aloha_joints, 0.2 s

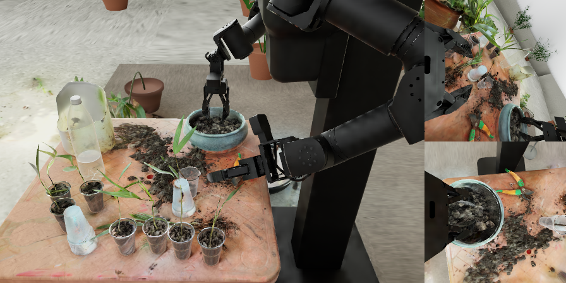R joints 17 -50 39 -129 37 54 56, 181 -223 105, 2 14 -99, 99 -10 0, 44. L joints 63 35 -6 -117 -14 -10 7, 177 201 169, 76 -36 -54, -59 -72 -36, 80. Camera 160 999 826, 2 -83 -56, -100 -3 0
[1.095, 0.615, -0.096, -2.037, -0.245, -0.175, 0.128, 0.85, 0.290, -0.878, 0.681, -2.253, 0.650, 0.946, 0.978, 0.47]

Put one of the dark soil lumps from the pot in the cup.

[1.094, 0.593, -0.090, -2.022, -0.111, -0.209, 0.087, 0.85, 0.281, -0.869, 0.695, -2.239, 0.657, 0.938, 0.975, 0.46]
